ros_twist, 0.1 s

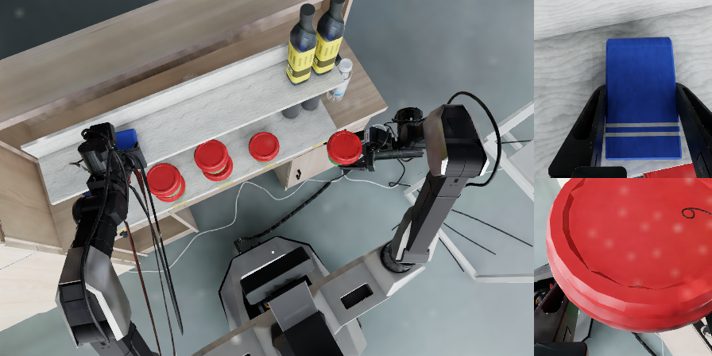R 297 -335 225, 49 78 -39, 84 -54 -1, 75. L 538 169 328, 74 -20 -64, -25 -97 1, 49. Camera 99 14 1117, 25 -14 -96, -48 -88 0

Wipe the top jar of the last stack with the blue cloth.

right_twist: {linear: {x: 0.000, y: 0.000, z: 0.000}, angular: {x: 0.00, y: 0.00, z: 0.00}}
right_gripper: {position: 0.058}
left_twist: {linear: {x: -0.003, y: 0.000, z: -0.007}, angular: {x: 0.00, y: 0.00, z: 0.00}}
left_gripper: {position: 0.089}
